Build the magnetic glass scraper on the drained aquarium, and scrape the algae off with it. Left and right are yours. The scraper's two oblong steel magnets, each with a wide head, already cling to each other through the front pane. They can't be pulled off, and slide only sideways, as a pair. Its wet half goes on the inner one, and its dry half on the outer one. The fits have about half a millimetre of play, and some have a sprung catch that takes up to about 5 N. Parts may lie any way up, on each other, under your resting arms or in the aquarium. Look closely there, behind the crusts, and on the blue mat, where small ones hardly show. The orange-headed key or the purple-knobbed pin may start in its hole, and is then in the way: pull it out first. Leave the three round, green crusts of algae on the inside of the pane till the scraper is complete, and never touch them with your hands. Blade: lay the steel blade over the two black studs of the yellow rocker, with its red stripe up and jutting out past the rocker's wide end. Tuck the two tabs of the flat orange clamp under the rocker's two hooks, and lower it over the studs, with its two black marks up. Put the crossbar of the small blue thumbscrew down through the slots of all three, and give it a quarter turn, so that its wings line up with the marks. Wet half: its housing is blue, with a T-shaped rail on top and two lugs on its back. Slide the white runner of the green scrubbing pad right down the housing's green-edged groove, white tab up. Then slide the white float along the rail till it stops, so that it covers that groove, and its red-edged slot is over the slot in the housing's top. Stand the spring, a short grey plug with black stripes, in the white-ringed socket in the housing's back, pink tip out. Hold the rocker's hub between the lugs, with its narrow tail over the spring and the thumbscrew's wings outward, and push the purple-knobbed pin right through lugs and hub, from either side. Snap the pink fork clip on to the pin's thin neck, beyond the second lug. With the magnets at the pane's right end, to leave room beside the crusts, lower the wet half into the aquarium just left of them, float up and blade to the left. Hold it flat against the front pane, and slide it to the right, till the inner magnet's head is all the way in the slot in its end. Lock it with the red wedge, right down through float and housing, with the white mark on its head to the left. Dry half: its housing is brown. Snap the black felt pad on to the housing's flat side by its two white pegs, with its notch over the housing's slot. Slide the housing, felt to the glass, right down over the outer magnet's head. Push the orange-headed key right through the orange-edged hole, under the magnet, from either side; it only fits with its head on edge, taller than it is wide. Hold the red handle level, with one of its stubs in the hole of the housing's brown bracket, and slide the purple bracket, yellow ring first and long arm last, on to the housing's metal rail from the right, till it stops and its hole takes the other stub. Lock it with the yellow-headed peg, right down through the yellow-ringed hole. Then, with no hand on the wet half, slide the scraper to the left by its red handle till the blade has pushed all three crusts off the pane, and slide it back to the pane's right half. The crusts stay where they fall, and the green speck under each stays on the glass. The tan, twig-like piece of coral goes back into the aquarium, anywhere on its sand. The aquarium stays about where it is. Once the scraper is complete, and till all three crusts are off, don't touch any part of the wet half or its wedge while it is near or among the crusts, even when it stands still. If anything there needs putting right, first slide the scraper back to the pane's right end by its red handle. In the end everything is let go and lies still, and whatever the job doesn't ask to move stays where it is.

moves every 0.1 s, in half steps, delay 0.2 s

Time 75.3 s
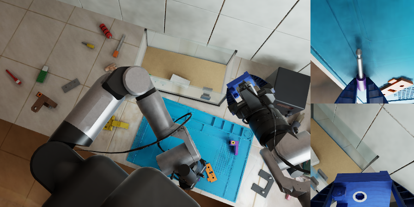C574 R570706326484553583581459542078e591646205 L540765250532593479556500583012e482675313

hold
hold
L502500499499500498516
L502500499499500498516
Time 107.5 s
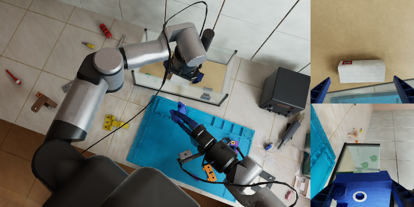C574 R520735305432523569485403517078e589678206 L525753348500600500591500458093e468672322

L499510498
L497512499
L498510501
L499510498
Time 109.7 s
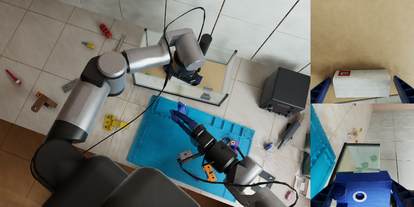C574 R520735305432523569485403517078e589678206 L525760348500600500591500458093e469676321

L502500499500498500460
L502500499500500500460
L502500499500500500460
L501500497500500500460
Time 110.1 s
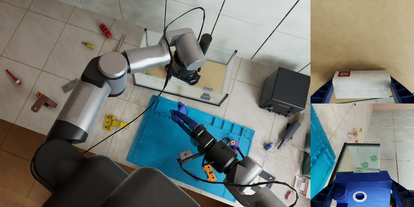C574 R520735305432523569485403517078e589678206 L525760348500600500591500459077e469676321

L501482497
L500462500
L500430504
L504408502
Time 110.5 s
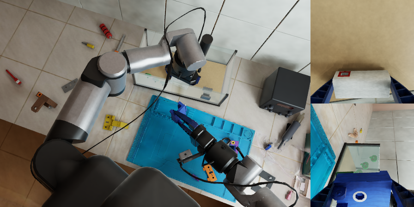C574 R520735305432523569485403517078e589678206 L525758348499600500591501458077e469674321

L504394502
L504392502
L504390502
L505390501
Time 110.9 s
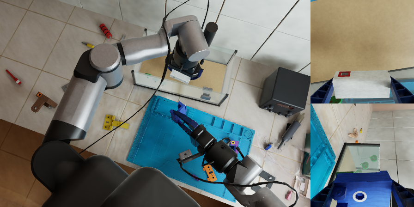C574 R520735305432523569485403517078e589678206 L525738348499600500591501458077e467665323

L505434501
L504476502
hold
hold
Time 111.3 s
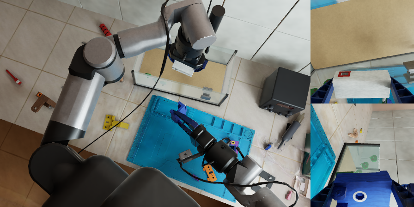C574 R520735305432523569485403517078e589678206 L526725348500600500591501458077e467658323

R509494504505500492490e502494496
R534476510515500479490e509478488
R563450518528500462490e516456476
R586426525538502447490e519440465
R596408523542502439490e518432456
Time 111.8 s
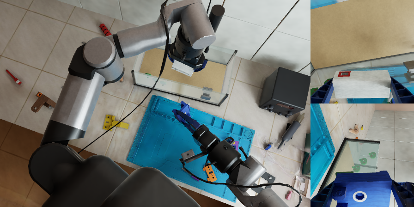C574 R526731307435526572470405507078e591673203 L525724348500600500591501459077e467658323

R593400518541502437490e513432452
R583404513536500440490e508438455
R561418507527500453490e503452463
R539446507517502471490e502470476
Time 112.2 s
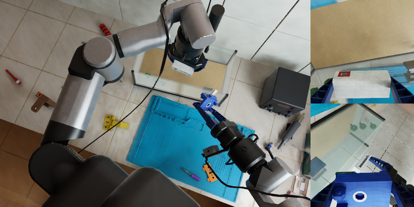C574 R545713310449530580431430482078e594662195 L525724348500600500591500459077e467658323

R513476502507500489490e499488491
R503494501
hold
hold
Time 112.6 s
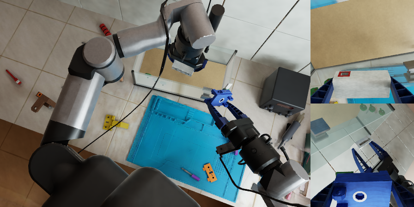C574 R550707311453531583423441478078e594657191 L525724348500600500591500459077e467658323

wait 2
L495492496e490496504
L482466485498500497490e468484513
L462438472e440470518
L441424466e424462518
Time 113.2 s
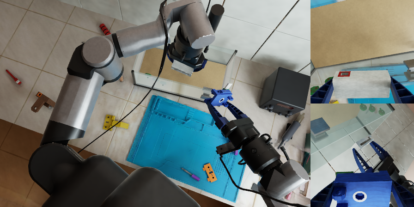C574 R550706311453530583423441478078e594657191 L524721346500600499591499459077e463656324

L429426461e421462513
L431440467501500502490e430468508
L453464477e455480504
L482486490e482492502
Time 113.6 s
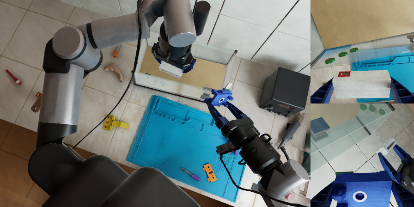C574 R550706311453530583423441478078e594657191 L510707339500600499591499459077e451650327

L496498498
hold
hold
hold
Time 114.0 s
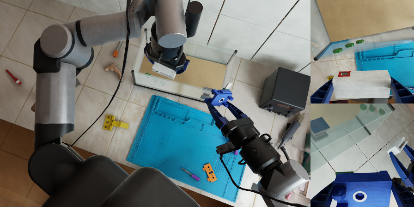C574 R550706311453530583423441478078e594657191 L508705338500600499591499459077e447649327

L499508498503500501490e503502501
L501524495505496504490e505508501
L504550488507492507490e511518503
L504574476508490509490e515528502
L503590463511490510490e516536504
L503602451510490508490e520544502
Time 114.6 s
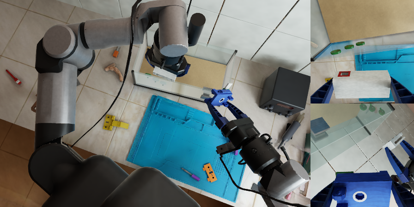C574 R550706311453530583423441478078e594657191 L509713335497600504594504465077e448652327

L501608436509492506490e520548502
L496610425507492503490e519552500
L494608410503494501490e518554498
L488602397499494498490e516554495
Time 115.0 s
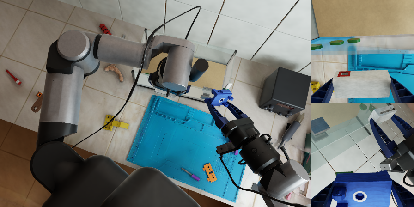C574 R550706311453530583423441478078e594657191 L510734324493599511596509475077e451660328

L486590389494494494490e513552494
L483576388491496494490e510548494
L482560394490496495490e509544492
L482546405488498496490e507538493
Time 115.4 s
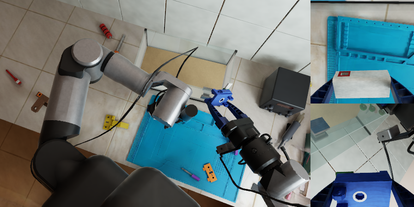C574 R550706311453530583423441478078e594657191 L508752302497600509598505481077e454670327

L483532426491498496490e503528493
L488518453495500499490e502516496
L495508480e502506499
L500504496
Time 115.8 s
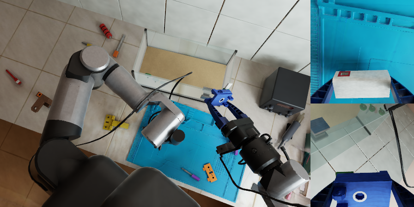C574 R550706311453530583423441478078e594657191 L504759287499600502599501483077e455676326

hold
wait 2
L499506498
L499508498
L499510498497498499490
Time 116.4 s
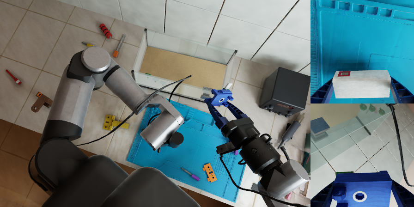C574 R550706311453530583423441478078e594657191 L504760287500600502598501482077e456677325

L500508500
L499506503
L499508503
L499510503
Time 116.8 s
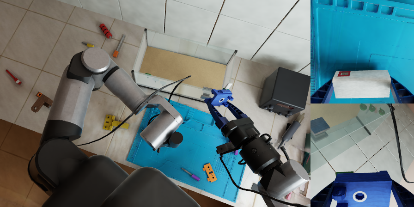C574 R550706311453530583423441478078e594657191 L505761286500600501599500483077e455678325

L500510500
L500508500
L499506498
L500506500
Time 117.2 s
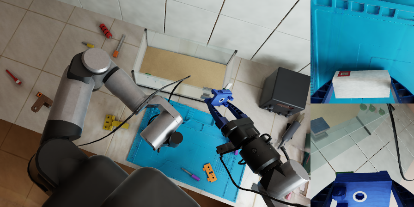C574 R550706311453530583423441478078e594657191 L505763287500600501599500483077e455678325

L500508500
L500500500
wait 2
L500496500
L498494501
L498496501
hold
